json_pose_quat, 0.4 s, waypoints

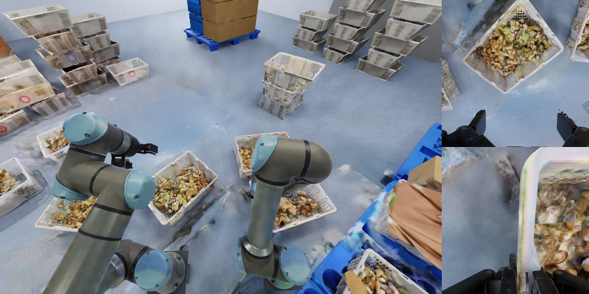R 379 -227 160, -20 -5 -98, 26 -97 0, 14. L 376 313 703, 45 2 -89, 1 100 2, 88. Camera -41 8 1238, 63 -1 -78, -3 -100 -1
{"right": {"position": [0.379, -0.227, 0.160], "rotation": [0.014, 0.986, 0.130, -0.103], "gripper": 0.014}, "left": {"position": [0.376, 0.313, 0.703], "rotation": [0.234, 0.006, 0.972, 0.010], "gripper": 0.088}}

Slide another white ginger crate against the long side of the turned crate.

{"right": {"position": [0.390, -0.224, 0.160], "rotation": [0.013, 0.986, 0.129, -0.101], "gripper": 0.000}}
